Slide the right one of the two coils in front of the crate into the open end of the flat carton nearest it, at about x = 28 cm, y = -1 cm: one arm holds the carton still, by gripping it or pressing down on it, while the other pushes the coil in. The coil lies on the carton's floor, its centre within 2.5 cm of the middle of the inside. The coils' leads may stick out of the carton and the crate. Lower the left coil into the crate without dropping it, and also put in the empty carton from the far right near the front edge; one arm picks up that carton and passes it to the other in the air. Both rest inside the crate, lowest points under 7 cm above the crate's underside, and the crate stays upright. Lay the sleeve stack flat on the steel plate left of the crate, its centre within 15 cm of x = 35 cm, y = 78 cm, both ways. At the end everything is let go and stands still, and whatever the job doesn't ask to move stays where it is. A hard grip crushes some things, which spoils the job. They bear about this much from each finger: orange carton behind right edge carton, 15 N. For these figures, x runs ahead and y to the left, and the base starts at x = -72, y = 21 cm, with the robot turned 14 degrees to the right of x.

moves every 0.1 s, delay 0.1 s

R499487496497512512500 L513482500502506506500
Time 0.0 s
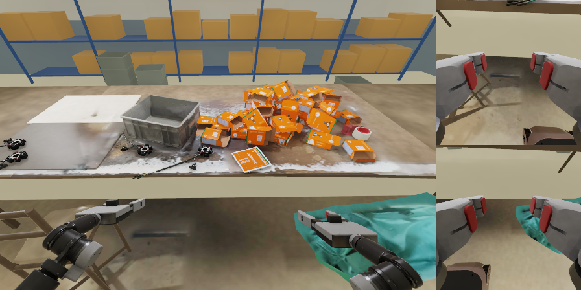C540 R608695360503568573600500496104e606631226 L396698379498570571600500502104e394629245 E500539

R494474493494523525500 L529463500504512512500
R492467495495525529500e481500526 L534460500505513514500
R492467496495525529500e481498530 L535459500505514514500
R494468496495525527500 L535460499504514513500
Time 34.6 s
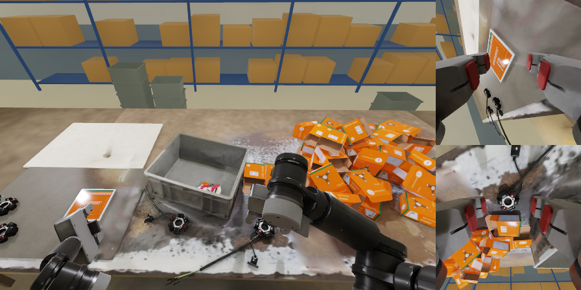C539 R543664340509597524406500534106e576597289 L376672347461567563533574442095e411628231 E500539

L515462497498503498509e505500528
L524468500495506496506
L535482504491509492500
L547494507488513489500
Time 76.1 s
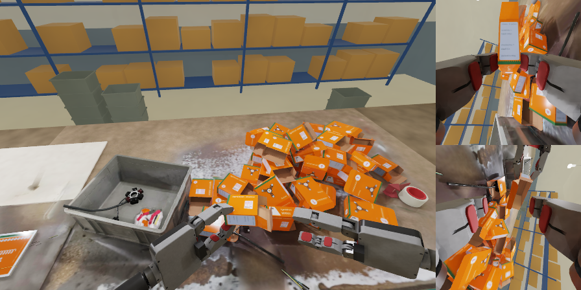C538 R568644325420537547468407519104e661549262 L509644337570520569514591461042e412627213 E500539

L467478517479488495500
L466480518479488495500
L463482520480488496500e485514557
L461481522480488496500e394508613
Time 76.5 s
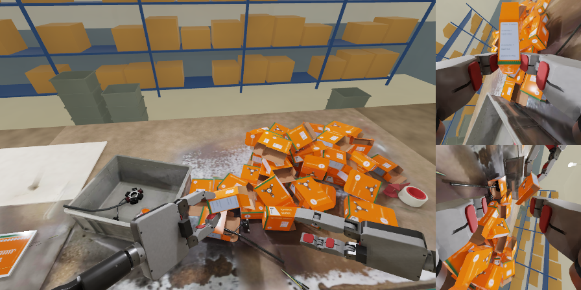C538 R567644325420537547468407519105e661548262 L495636343559537572531572437042e417624221 E500539

L454486526479488497500e365469638
L457491524485490500500e400460604
L444497531482487501500e411436598
R500503500 L463494520489492501500e453451553
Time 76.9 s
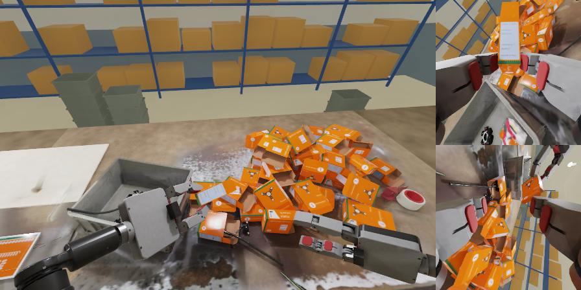C539 R565650324421537549469407520105e657554261 L478640351553552566542552425042e385623254 E500539

R500505500 L469488517491494501500
R500507500 L461492518482491498500
R500506499 L453488526484491498500
R500508500 L454490527486491497500
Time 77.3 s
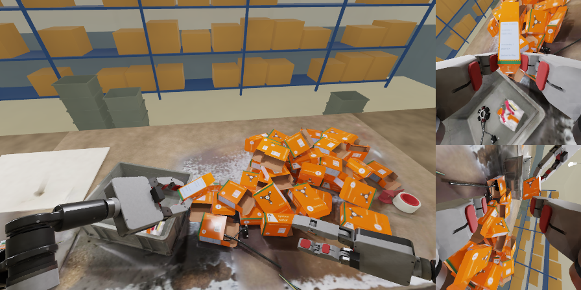C539 R567659323420537548468407520105e658562263 L465647356547565559551535421042e371611269 E500539

R500507500 L453494525486491498500
R500505500 L453495525488493498500
R500503500 L453498526490494498500
L451500526491494498500
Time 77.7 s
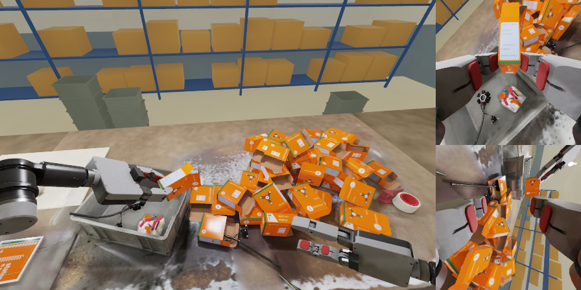C539 R567661323420537548468407520106e658564263 L444647366543575550561516422042e362596276 E500539

L450501526491494498500
L450502526491494499500
L450502526491494498500
L451502526491494498500
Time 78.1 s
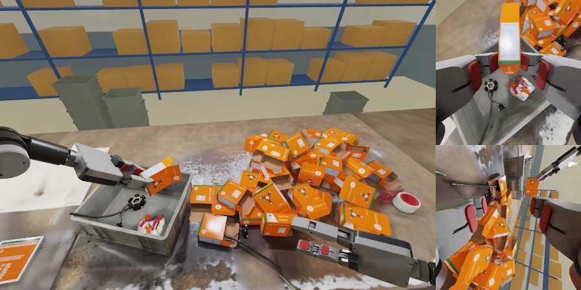C539 R567661323420537548468407520106e658564263 L421649376541581542568504426042e360586279 E500539

L474499515495497499500
L496496504
hold
hold
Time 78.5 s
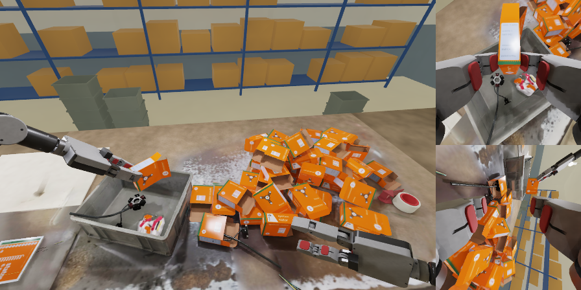C539 R567661323420537548468407520106e658564263 L415648381541582540570500429042e362581283 E500539

hold
L503517500500504500500
L506535500500508500500
L508540498499508500500
L508539498500508500500
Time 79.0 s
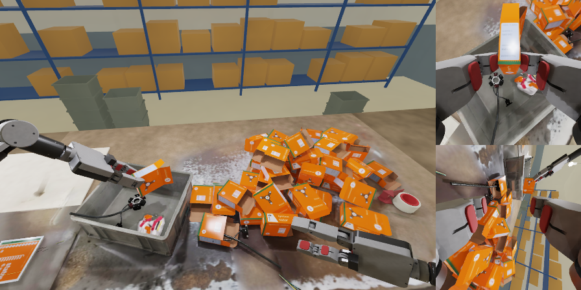C539 R567661323420537548468407520106e658564263 L416661380544583535562501422042e366583285 E500539

L508538499500508499500
L508539499499508499500
L507534499499507500500
L508528500500506500500
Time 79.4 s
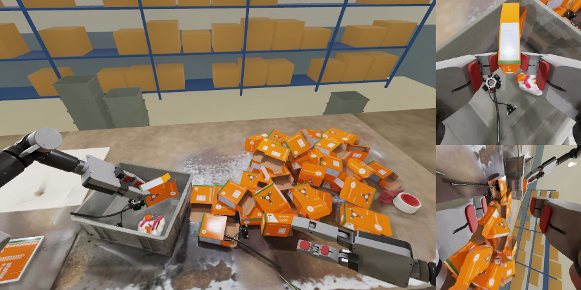C539 R567661323420537548468407520106e658564263 L419678379548583529551500414042e375584290 E500539

L505522501500503499500
L504522500499502499500
L502519500
R500497500 L501517501
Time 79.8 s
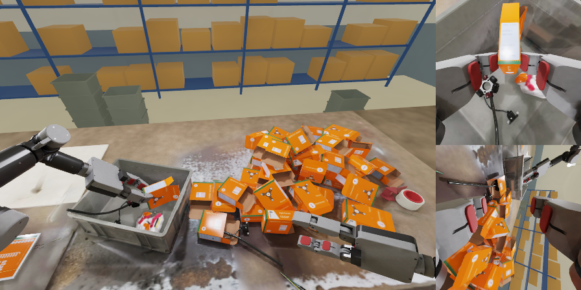C539 R565652325421536549469407519106e657557261 L420677382550582528548500412042e379577297 E500539

R500494500 L500516501
R500493500 L500515501
R500492499e501493494 L500509501500500500517
R500492499e500490498 L500503500500500500518
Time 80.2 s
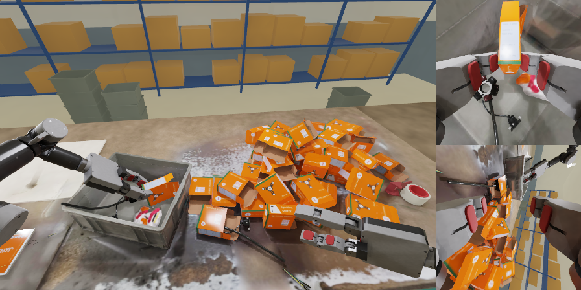C538 R565642327421537549469407519106e657546260 L420670384551582527547500412054e380571299 E500539

R501491498 L500500500500500500518
R501491499 L500500500500500500517
R500494500 L500500500500500500518
R500497500 L500500500500500500514
